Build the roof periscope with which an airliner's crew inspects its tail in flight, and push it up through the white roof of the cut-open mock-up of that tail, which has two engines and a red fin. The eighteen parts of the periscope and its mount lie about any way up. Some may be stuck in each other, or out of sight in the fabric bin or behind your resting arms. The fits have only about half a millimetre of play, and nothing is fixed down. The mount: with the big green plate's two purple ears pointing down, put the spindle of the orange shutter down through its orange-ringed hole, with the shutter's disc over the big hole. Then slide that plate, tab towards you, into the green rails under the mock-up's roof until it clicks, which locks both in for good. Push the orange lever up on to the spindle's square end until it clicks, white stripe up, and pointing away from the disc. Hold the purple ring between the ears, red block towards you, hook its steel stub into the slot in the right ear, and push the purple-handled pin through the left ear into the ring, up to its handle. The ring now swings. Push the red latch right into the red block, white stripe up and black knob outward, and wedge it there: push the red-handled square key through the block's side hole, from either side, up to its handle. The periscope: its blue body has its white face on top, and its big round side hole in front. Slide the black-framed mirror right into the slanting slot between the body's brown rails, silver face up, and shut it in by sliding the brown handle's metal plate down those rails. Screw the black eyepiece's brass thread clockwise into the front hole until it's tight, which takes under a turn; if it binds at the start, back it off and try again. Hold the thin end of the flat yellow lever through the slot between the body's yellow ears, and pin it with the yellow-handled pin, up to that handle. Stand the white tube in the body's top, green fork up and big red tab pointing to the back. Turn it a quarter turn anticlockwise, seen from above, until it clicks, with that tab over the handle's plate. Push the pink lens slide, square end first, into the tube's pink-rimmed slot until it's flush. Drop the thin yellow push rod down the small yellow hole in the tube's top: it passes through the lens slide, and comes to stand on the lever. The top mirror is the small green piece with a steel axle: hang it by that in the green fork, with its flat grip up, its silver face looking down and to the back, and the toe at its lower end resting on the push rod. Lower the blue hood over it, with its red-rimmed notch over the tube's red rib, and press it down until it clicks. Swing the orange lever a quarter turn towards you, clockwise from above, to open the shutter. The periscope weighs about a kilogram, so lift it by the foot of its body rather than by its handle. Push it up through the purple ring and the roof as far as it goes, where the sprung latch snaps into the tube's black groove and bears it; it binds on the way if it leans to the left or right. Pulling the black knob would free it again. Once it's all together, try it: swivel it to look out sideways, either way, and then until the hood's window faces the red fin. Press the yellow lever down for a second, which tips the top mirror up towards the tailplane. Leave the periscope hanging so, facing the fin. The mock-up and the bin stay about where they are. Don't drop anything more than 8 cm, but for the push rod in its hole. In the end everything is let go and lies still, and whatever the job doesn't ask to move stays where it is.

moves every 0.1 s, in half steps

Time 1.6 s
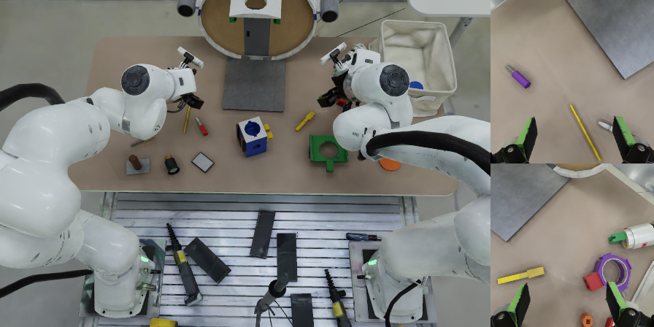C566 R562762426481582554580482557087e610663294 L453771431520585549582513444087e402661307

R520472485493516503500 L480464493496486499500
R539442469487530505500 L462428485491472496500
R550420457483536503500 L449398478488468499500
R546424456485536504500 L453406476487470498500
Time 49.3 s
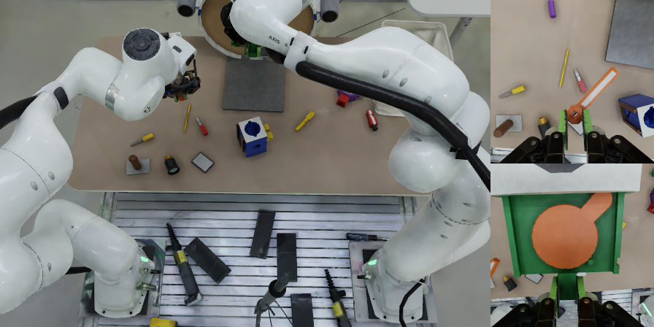C566 R503711422501600509600500492021e587670335 L454739407503595532599493511020e389667283

R501500516
R500500514
R500500514
R501502513
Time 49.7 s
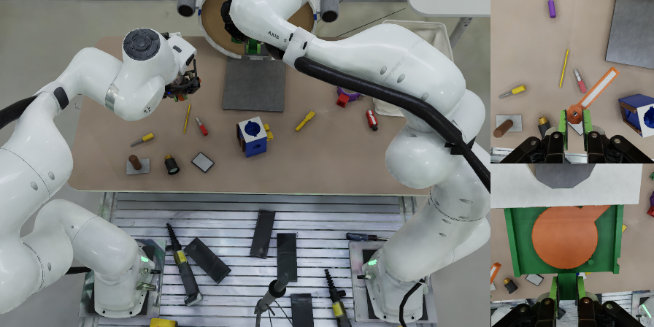C566 R503711424501600509600500492021e586672337 L454739407503595532599493511020e389667283

R502502514
R502502518
R502502521
R502502518
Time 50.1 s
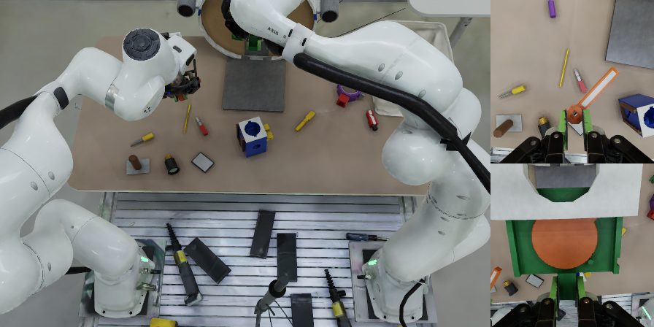C566 R504711427501600509600500492021e585673339 L454739407503595532599493511020e389667283

R501500516
R501500516
R502500518
R501500516
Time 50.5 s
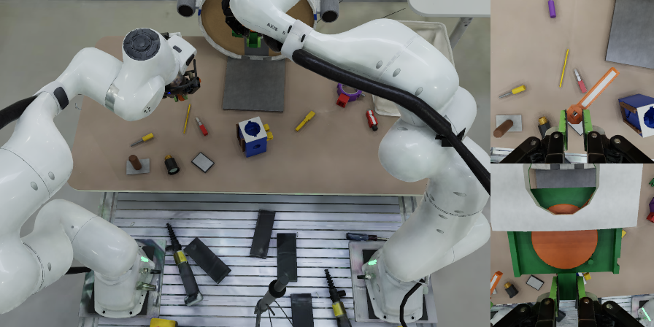C566 R504711429501600509600500492021e584674341 L454739407503595532599493511020e389667283

R501500516
R501500516
R502502518
R501502516
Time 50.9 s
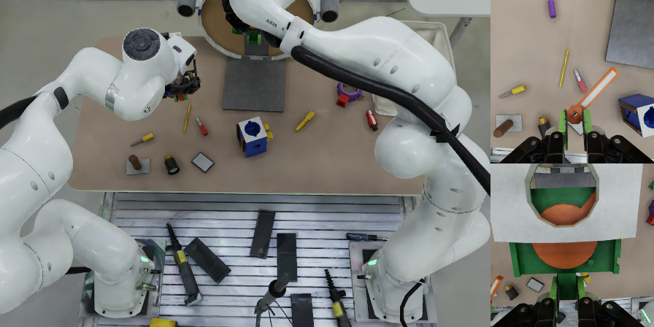C566 R504711432501600509600500492021e583675343 L454739407503595532599493511020e389667283

R501500516
R501500516
R501500516
R502502518
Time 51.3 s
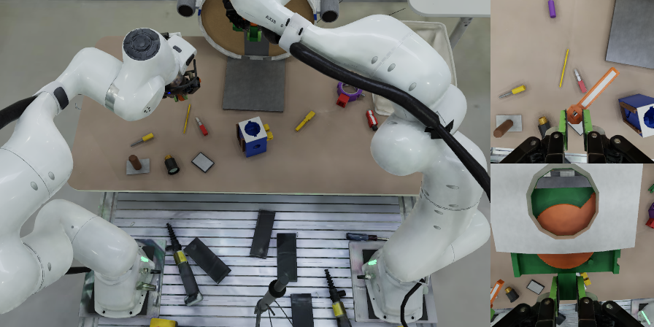C566 R504711434501600509600500492021e582677345 L454739407503595532599493511020e389667283

R503500517
R501500516
R501500516
R503502517
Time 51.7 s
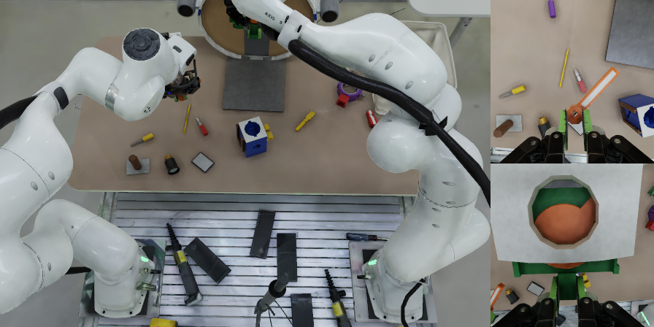C566 R504711436501600509600500492021e581679347 L454739407503595532599493511020e389667283

R502502518
R502502521
R501500516
R501500516
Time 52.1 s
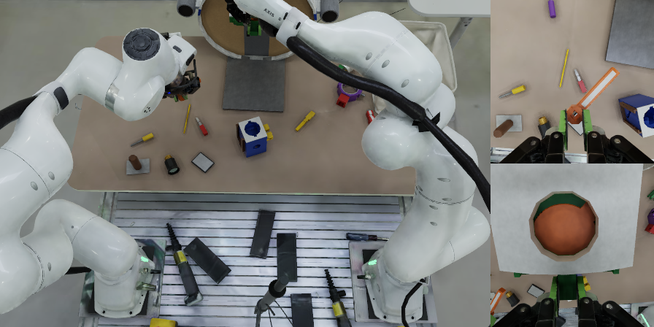C566 R504711439501600509600500492021e579681350 L454739407503595532599493511020e389667283

R501500516
R502500518
R501500516
R502500518e495510511
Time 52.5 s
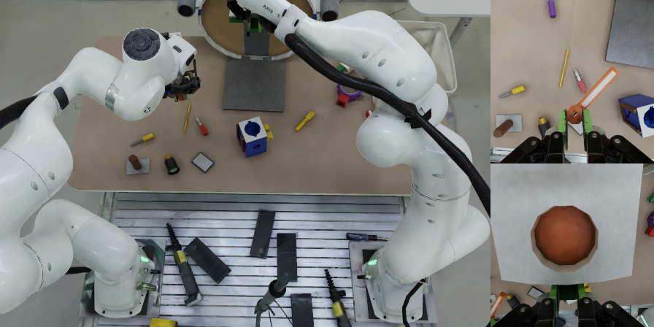C566 R505711442501600509600500492021e577684352 L454739407503595532599493511020e389667283

R503500517
R501502516e496510509
R501502516
R501502516e503500502
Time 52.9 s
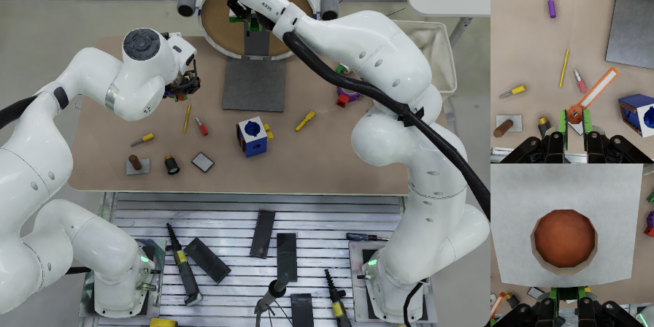C566 R505711442501600508600499492021e576686354 L454739407503595532599493511020e389667283

R501502516e506496499
R501502516e506496499
R501502516e507496500
R501502516e507496500
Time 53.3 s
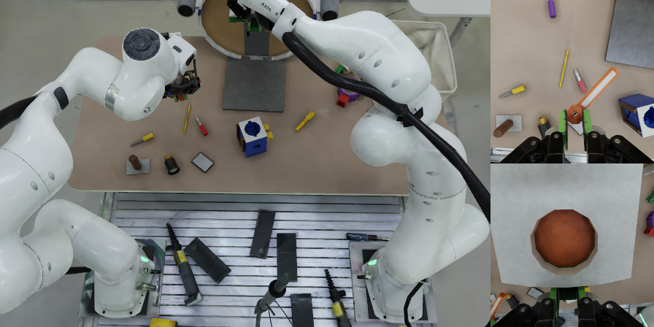C566 R505711442502600508600499492021e576686353 L454739407503595532599493511020e389667283

R501502516e507496500
R501502516e507496500
R500502510e509490494
R501502506e513484489
R499502502
R500500497
R499500492e515482486
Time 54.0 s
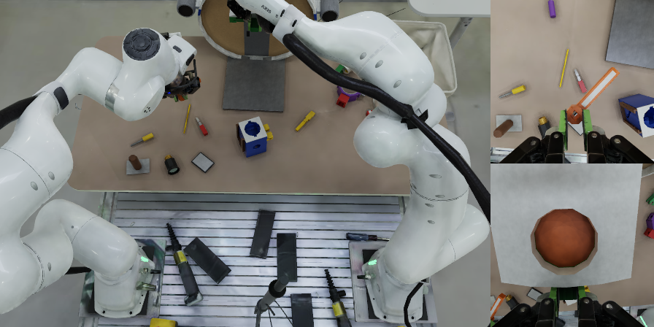C566 R505711442501600509600499492021e577684352 L454739407503595532599493511020e389667283

R499500487e516480484
R498500489
R500500490
R500500490
